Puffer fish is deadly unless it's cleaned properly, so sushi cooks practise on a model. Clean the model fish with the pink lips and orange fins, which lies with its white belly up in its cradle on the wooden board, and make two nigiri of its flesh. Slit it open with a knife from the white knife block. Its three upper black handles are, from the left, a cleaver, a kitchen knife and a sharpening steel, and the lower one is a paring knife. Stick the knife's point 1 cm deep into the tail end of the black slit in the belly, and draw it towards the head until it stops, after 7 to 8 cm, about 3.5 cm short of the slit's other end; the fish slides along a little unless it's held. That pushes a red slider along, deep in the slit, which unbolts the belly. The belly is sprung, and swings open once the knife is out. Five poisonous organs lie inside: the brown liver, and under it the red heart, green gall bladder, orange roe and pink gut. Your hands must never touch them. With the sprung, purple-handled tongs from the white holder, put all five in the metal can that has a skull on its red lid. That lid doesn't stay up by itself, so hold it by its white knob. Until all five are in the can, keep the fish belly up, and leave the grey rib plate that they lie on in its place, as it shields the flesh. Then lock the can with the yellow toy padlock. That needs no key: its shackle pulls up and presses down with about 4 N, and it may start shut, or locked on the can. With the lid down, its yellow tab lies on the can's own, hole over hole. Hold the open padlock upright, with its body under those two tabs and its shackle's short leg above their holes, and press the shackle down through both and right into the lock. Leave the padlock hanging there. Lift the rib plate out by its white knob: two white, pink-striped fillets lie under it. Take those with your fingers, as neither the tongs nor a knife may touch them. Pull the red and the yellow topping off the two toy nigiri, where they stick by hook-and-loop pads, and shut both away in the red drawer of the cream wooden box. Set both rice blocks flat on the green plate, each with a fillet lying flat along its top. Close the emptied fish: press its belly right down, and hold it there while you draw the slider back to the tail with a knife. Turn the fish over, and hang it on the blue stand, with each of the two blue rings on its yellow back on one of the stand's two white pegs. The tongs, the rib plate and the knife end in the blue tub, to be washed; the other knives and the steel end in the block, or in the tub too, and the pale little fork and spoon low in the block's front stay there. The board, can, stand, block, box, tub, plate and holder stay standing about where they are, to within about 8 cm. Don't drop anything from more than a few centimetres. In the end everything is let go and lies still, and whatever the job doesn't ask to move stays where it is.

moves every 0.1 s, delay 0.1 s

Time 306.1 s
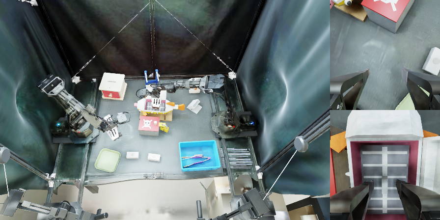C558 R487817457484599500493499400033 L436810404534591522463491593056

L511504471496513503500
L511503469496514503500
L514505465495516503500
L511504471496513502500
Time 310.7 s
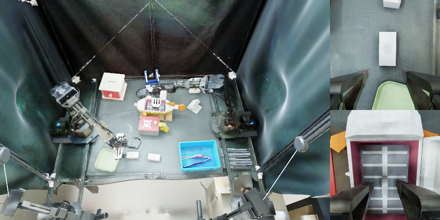C558 R487817457484599500493499400019 L444825380528596502500498600056

R500500500500500500482 L505495498
R500500500500500500493 L505495497
R500500500500500500493 L504495497
R500499500500500500493 L504495498
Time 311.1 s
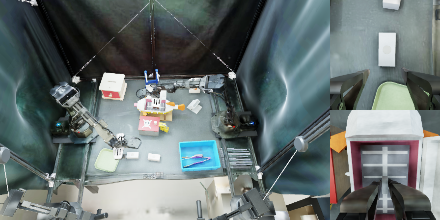C558 R487817457484599500493499400009 L445824379529596501500498600056

R500491500 L504496498
R500483500 L503496498
R499475500 L503496499
R496467501 L502496499
R496458500 L503497498
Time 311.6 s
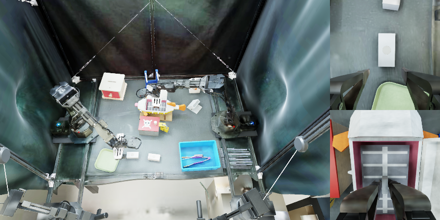C558 R488813456487599499493498400009 L445824379529596501500498600056

R497451500501500503493 L503496499
R506459488 L502496499
R514469477501499503493 L502496499
R517479472501498503493 L502497499
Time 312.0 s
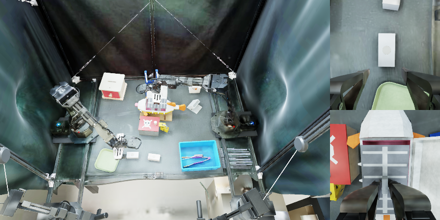C558 R490802454485599500492499400009 L445824379529596501500498600056

R520490466 L503497499
R523496466 L503496499
R524497464500498501493 L502497499
R516497476 L503496498
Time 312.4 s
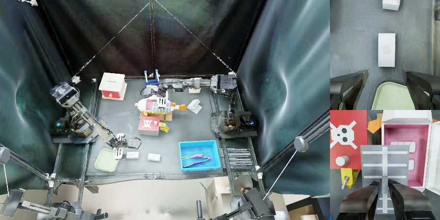C558 R498800443485599500494499400009 L445824379529596501500498600056

R516498477 L503496499
R520500473500499501493 L503496498
R524499465 L502497499
R516499475 L503496499
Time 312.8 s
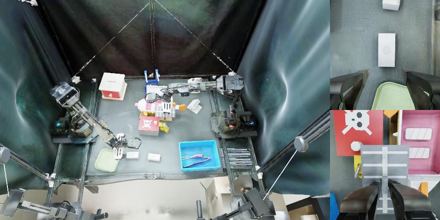C558 R505800434485599499494498400009 L445824379529596501500498600056

R515499474501497501493 L503497499
R519501473 L502496498
R524502465 L503496499
R516501475 L503496499
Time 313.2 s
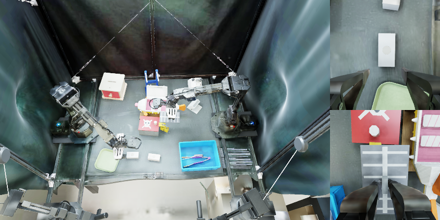C558 R512800423485599499496499400009 L445824379529596501500498600056

R516501476500497501493 L503496498
R520502474 L502497499
R524501466 L502497499
R517502475 L502497499
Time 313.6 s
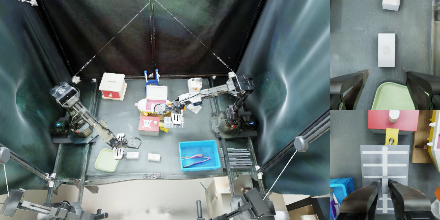C558 R518801415484599499497498400009 L445824379529596501500498600056

R517502476501497500493 L503496498
R519503474 L502497499
R524503467 L502498500
R517502476 L502498499
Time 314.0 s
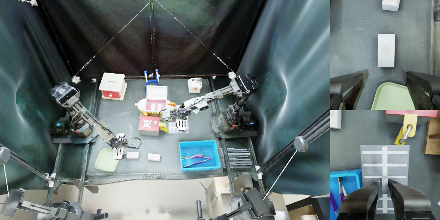C558 R525801406484599499498499400009 L445824379529596501500499600056

R517502477501497500493 L501498500
R520503475 L502497500
R525504467501497500493 L502497500
R518503476501496500493 L502497499
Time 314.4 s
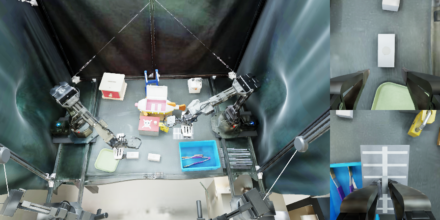C558 R531801397484599499499499400009 L445824379529596501500499600056

R518503477501497500493 L502498499
R520503474 L501498500
R525504467501497500493 L501498500
R519503476501496500493 L501498499
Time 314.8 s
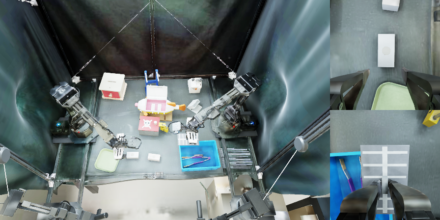C558 R538802388484599499501499400009 L445824379529596501500499600056

R518503478 L501498500
R520503475 L502498499
R525504468501497500493 L501498500
R518504477501497499493 L501498500
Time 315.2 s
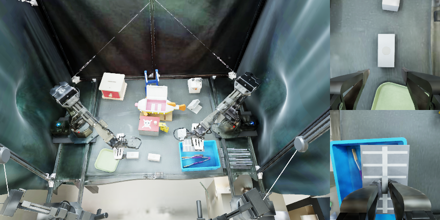C558 R545802379484599498502498400009 L445824379529596501500499600056

R516510478 L502498499
R517516476501499500493 L501498500
R519518473501497500493 L501498500
R515528480502496500493 L501498500
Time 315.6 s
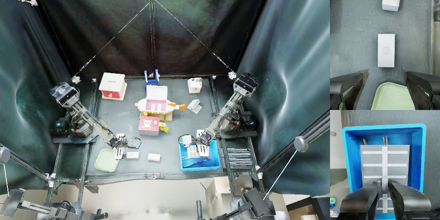C558 R551805371484599497503498400009 L445824379529596501500499600056

R509536489502498500493 L501497499
R504532495 L501498499
R502529498 L501498500
R502527500 L502497499
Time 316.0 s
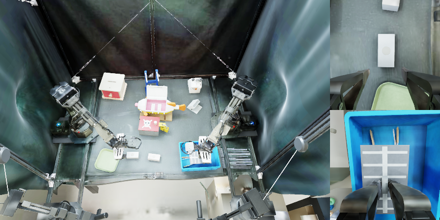C558 R552815368484599498504498400009 L445824379529596501500499600056

R502525500 L501498500
R502522501 L502498500
R502517500 L502497500
R502514500 L502497499
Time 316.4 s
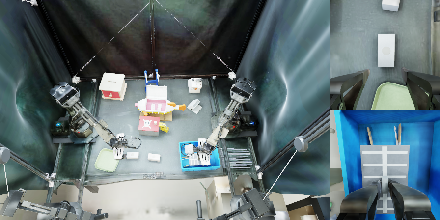C558 R552822368484599498504498400009 L445824379529596501500499600056

R502513500 L501498500
R502512500 L501498499
R502511501 L502497499
R502511500 L502498500
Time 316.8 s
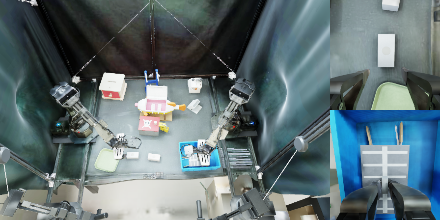C558 R552824368484599498504498400009 L445824379529596501500499600056

R502511501 L502497499
R502511501 L501498500
R502508501 L501498500
R503506501 L502497500
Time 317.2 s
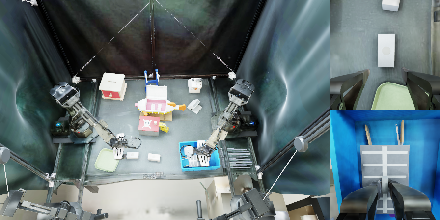C558 R552826368484599498504498400009 L445824379529596501500499600056

R502505501 L502497499
R502505501 L502498500
R503505501 L501498500
R502505501 L501498499
R503504501 L502497499
R503504501 L502497500
R503504501 L502497500
R502505501 L502498500
R502505501 L502497499
R502504500 L502497499
R502503500 L502497499
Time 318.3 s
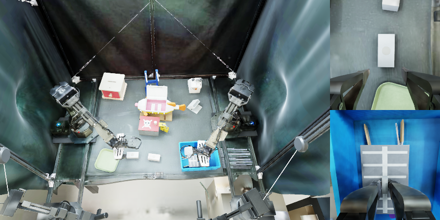C558 R552827368484599498504499400009 L445824379529596501500499600056

R502503500 L502497500
R502502500 L501498500
R502502500 L501498500
R501502500 L502497500
R502502500 L501498500
R502502500 L501498500
R501502500 L502497500
R501502500 L501498500
R502502500 L502498500
L502497500
R502502501 L501497499
R502501500 L502497499
R502502501501499499522 L512502500
R502502501501499499522 L523505500
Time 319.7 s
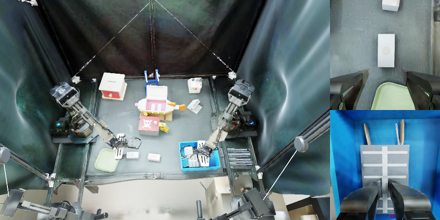C558 R552827368484599498504499400013 L446824379529596501501499600056

R502502500501499500517 L526509501
R502502500 L524511502
R501487500 L516514502
R501472500 L510514501
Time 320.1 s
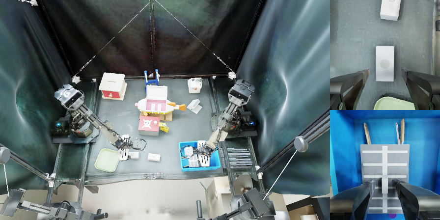C558 R553827369484599500504500400029 L453828378529596501500499600056

R500470498 L506510501
R499466495 L505509501
R498466495 L503510502
R498465495 L503509503
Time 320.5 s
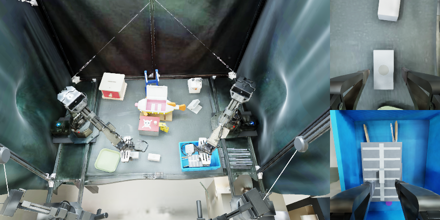C558 R553817369485599501504501400029 L454832377529596501502499600056

R498476495 L502506504
R499479495 L500504504
R498480495 L499502505
R498479495 L499502505
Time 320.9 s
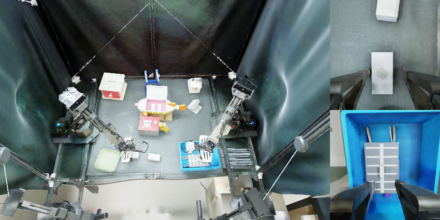C558 R554811369485599501504501400029 L455833377530595500502499600056

R498481495 L499502505
R498484495 L499502505
R498486495 L499502505
R498487495 L499502505
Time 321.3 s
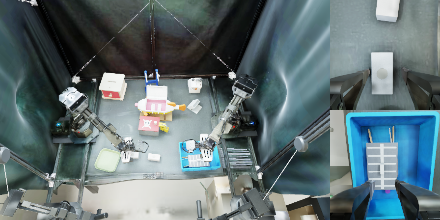C558 R554806369485599501504501400029 L455833377530595500502499600056

R498487494 L499502505
R498487495 L500501506
R498487495 L499502505
R498489495 L499501504
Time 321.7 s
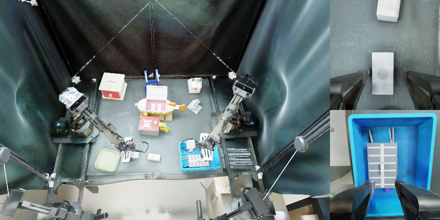C558 R554804369485599501504501400029 L455833378530595500501499600056

R498492495 L499501503
R498493495 L499501503
R498493495 L499500503
R498494495 L499500503
R498494495 L499500503
R498493495 L499500502
R498493495 L499500503
R498494496 L500500502
R498494495
R498494496
R498494496
R498494496 L499501502
R498494495
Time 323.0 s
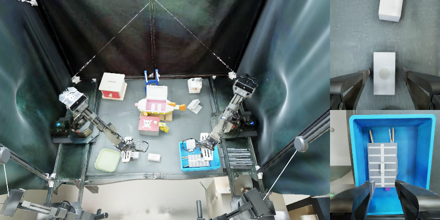C558 R554804369485599501504501400029 L455834378529596501501499600056

R498494495
R498494495
R498494495
R498494495
R498493495
R498494496
R498494495
R498494495
R498494495
R498494495
R499494495
R498494496
R498494496 L500499500500500500470
R498494495 L500499500500500500470
R498494495 L500499500500500500482
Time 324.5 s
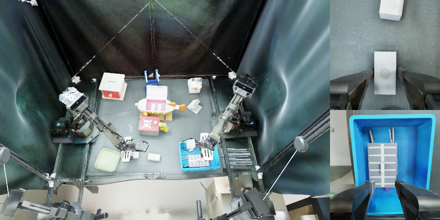C558 R554804369485599501504501400030 L454834378529596501501499600036

R498494495 L500499500500500500491
R498494496 L500499500500500500491
R498494496 L501499499500500500491
R498494495 L501481500
R498494496 L499464500
R498494495 L490460493499503499490
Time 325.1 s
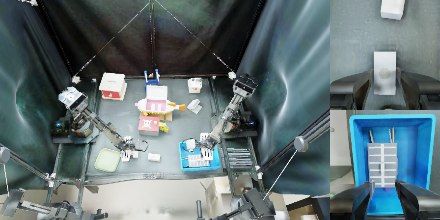C558 R554804369485599501504501400030 L453830379528596502500498600036

R498494496 L479466487498506499490
R498494496 L475477485499507499490
R498494495 L468489484500508500490
R498494496 L463497484501509500490
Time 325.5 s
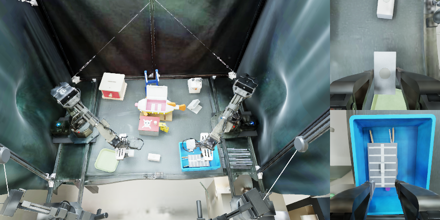C558 R554804369485599501504501400030 L446821376529596499505500600036

R498494495 L460500484501509500490
R498494496 L471500488501507500490
R498494496 L471501489500507500490
R499494495 L467502489500507500490
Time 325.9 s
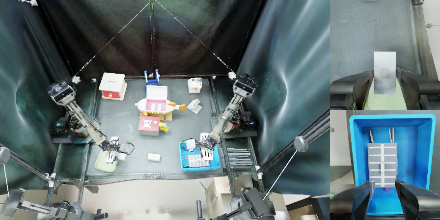C558 R554804369485599501504501400030 L434821372529596497513500599036

R498494495 L461502484500509500490
R498494495 L471501487501508500490
R498494495 L472506489501507500490
R498494495 L471510490501506500490
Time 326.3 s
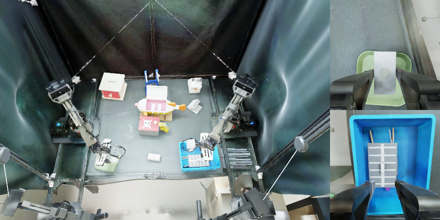C558 R554804369485599501504501400030 L422822367529596494521500598036

R499495495 L469510488501507500490
R499495496 L479507491501506500490
R498494495 L490512496501504500490
R498495496 L496516499
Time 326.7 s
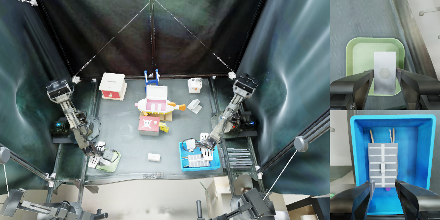C558 R553804369485599500504501400030 L416824365529595492526500597036

R498496497 L497519499
R498496497 L497518500
R499496497 L497514500
R498496497 L498513500
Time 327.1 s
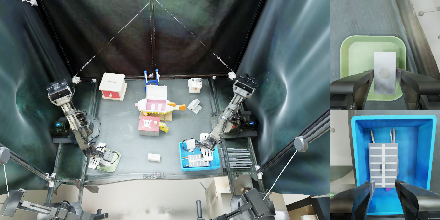C558 R553803369485599500504501400030 L415829365529595492526501597036

R499496497 L497512500
R498496497 L497513500
R498496497 L498512500
R499496497 L498511501
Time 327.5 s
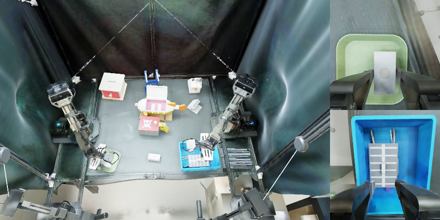C558 R553803369485599500504501400030 L415832364529595492526501597036

R499496497 L498508501
R498496497 L498506501
R498496497 L498505501
R498496497 L498504501
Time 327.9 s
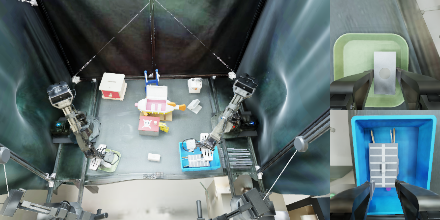C558 R553803369485599500505501400030 L415833364529595492526501596036

R499496498 L498504502
R498496497 L498504501
R499497497 L498504500
R499496497 L498504501
R499497498 L498504501
R499497498 L498504501
R499498498 L498504501
R499498499 L498504501
R499498499 L498503500
R499497499 L498504501
R499498499 L498504501
R499498498 L498504501
R499498498 L498504501
R499498499 L498503501
R499498499 L498502500
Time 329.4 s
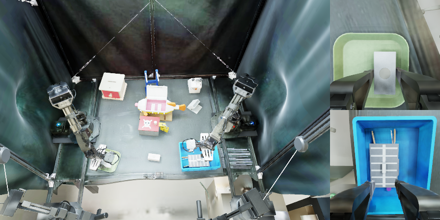C558 R553803368485599500505500400030 L415833365529595492527500596036

R499497498 L498502500
R499498499 L498502501
R499498498 L498502500
R499497499 L499502500
R499498498 L498502501
R499497499 L498502501
R499498499 L498502501501500500514
R499497499 L498502500501500500510
R499498499 L498502501501501500507
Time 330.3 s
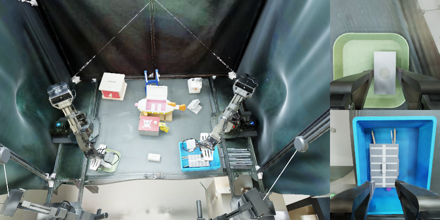C558 R553803368485599500505500400030 L415834364529595492526500596045

R499498498 L498502501
R499497498 L498502501
R499498498
R499498498
R499498499
R499498499 L499486500
R499498498 L500470499
R499498499 L511464500500499500511
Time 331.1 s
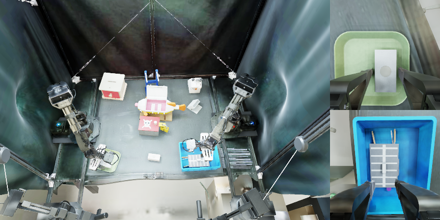C558 R553803368485599500505500400030 L414831366528596494527498596045

R500498499 L522464499498499500511
R499498499 L535477503498497500506
R499498498 L542487504498496499500
R499498498 L534494503498496499500
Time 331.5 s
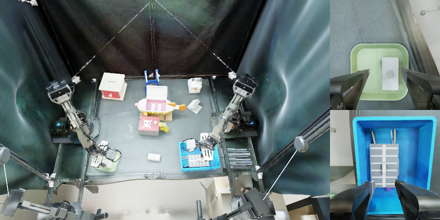C558 R553803368485599500505500400030 L423823367528596494526498596056

R499498499 L535497503499497499500
R499498499 L539497502
R499498499 L535497502498497499500
R499498499 L536497503498497499500
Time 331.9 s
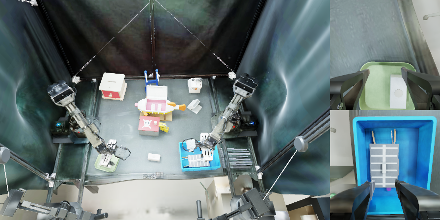C558 R553803368485599500505500400030 L434823369528596495524498597056

R499498499 L540497503
R499498499 L535496503499498499500
R500498498 L537496504499496499500
R500498498 L540496504499497499500
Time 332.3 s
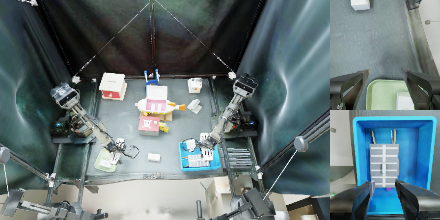C558 R553803368485599500505500400030 L445824370528596495522498598056

R499497499 L535496504498498499500
R499498499 L537496505498497499500
R499498498 L541495504498497498500
R499498499 L535495504499498498500
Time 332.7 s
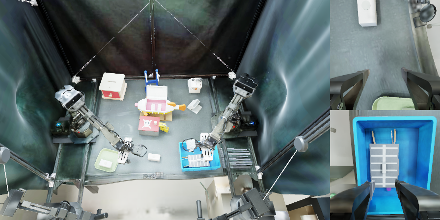C558 R553803368485599500505500400030 L456824372527596496520499598056

R499498499 L535495505499497499500
R499498499 L535495504
R499498499 L536494504499498498500
R499498499 L525494503
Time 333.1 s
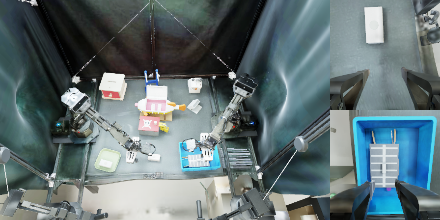C558 R553803368485599500505500400030 L467825374527596497517499598056

R499498499 L521493502
R499498498 L521493501498499498500
R500498498 L521492502
R499497498 L519493503
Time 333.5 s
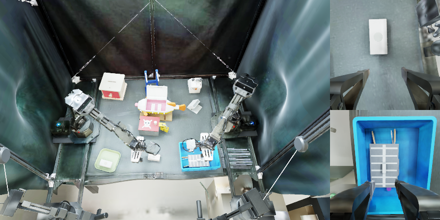C558 R553803368485599500505500400030 L472825374527596496516499599056

R499498498 L517493502
L516493502
R499498499 L516492501499499498500
R499497498 L515493502
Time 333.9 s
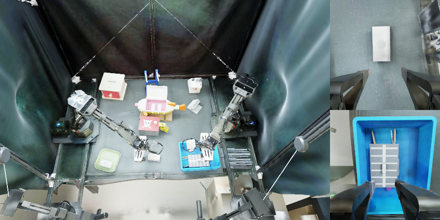C558 R553803368485599500505500400030 L475826375527596497516499599056

R499498499 L514492501
R499498499 L511492501
R500498499 L509492501
R500498499 L507492501
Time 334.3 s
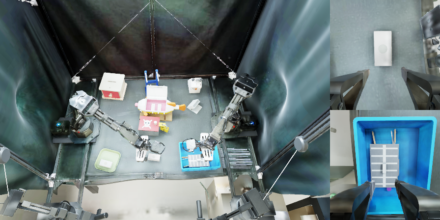C558 R553803368485599499505500400030 L477826375527596497515499599056

R499499500 L508491500
L507491501
L507492500
L507492500
R499498499 L507492500
R500498499 L507491500
L507491501
L505493501
L504494499
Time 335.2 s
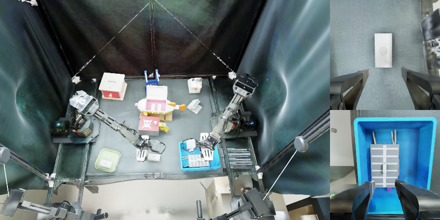C558 R553802368484599499505500400030 L478825375528596496515499599056

L504494499
L503495499
L502496500
L502496499
L502496500
L502495499
L502496499
L502496499
L502496499
L503495499
L502496500
L502495500
L502495499
L512500499
L522502499
L519502500500499499500
L516506501
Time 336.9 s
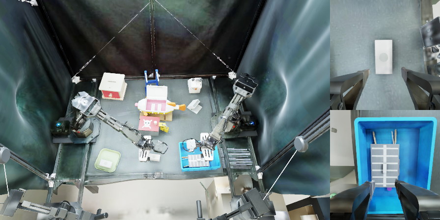C558 R553802368484599499505500400030 L483826375528596496515499599056

L515507498
L512507499
L509506500
L507506500
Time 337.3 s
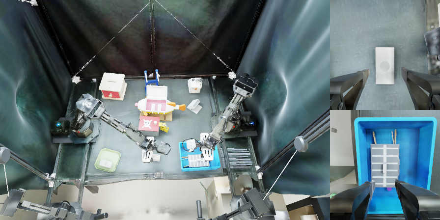C558 R553802368484599499505500400030 L486829375528596497514499599056

L506506499
L504503500
L504502499
L504503500
